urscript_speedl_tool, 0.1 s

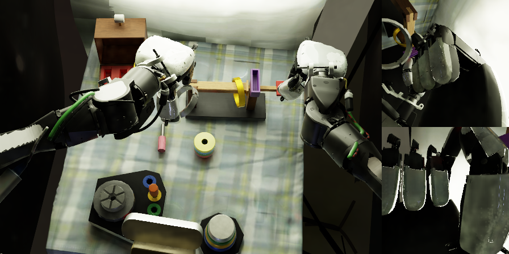R 195 907 530, -64 67 38, -52 -1 -85, 0, tips 42 83 63, 45 58 67, 27 75 4, 41 71 -10, 53 70 -27. L -24 864 475, 37 92 -11, 27 1 96, 65, tips 15 -117 84, 16 -26 86, 19 -74 17, 37 -73 8, 51 -74 -6. Camera 1016, 0 90 43, 100 0 0

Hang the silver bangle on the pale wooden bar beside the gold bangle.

speedl(in_tool([0.000, 0.000, 0.000, 0.00, 0.00, 0.00]), a=5) # right
rq_move(255) # right
set_thumb([0.000, 0.000, 0.000]) # right
set_index([0.000, 0.000, 0.000]) # right
set_middle([0.000, 0.000, 0.000]) # right
set_ring([0.000, 0.000, 0.000]) # right
set_little([0.000, 0.000, 0.000]) # right
speedl(in_tool([0.037, 0.071, -0.021, 0.02, -0.47, -0.38]), a=5) # left
rq_move(107) # left
set_thumb([0.000, 0.000, 0.000]) # left
set_index([0.000, 0.000, 0.000]) # left
set_middle([0.000, 0.000, 0.000]) # left
set_ring([0.000, 0.000, 0.000]) # left
set_little([0.000, 0.000, 0.000]) # left
